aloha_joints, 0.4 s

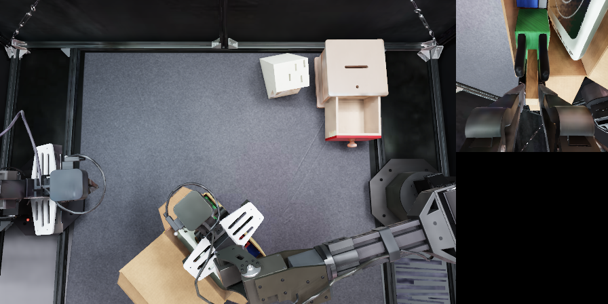R joints 16 16 -21 -27 79 65, -42 34 231, 33 33 -88, -69 72 1, 14. L joints 1 -48 41 2 71 -4, 17 267 228, 4 -45 -89, 99 10 -1, 0. Camera -3 -1 857, 14 0 -99, 0 -100 0
[0.017, -0.843, 0.712, 0.035, 1.237, -0.075, 0.00, 0.276, 0.283, -0.358, -0.464, 1.372, 1.127, 0.25]

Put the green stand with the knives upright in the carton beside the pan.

[0.017, -0.843, 0.712, 0.035, 1.237, -0.075, 0.00, 0.273, 0.249, -0.315, -0.472, 1.319, 1.146, 0.00]
